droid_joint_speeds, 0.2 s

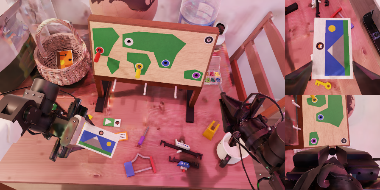R joints 11 45 52 -19 -10 98, 295 -214 344, 91 36 -22, 27 -9 96, 14. L joints -16 81 74 -67 30 96, 259 144 195, 8 -54 -84, -89 35 -31, 67. Camera 0 4 849, 52 -3 -85, -1 -100 3

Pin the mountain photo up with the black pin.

[0.00, 0.00, 0.00, 0.00, 0.00, 0.00, 1.00, -0.36, 0.12, 0.23, 0.34, -0.31, -0.31, 0.69]
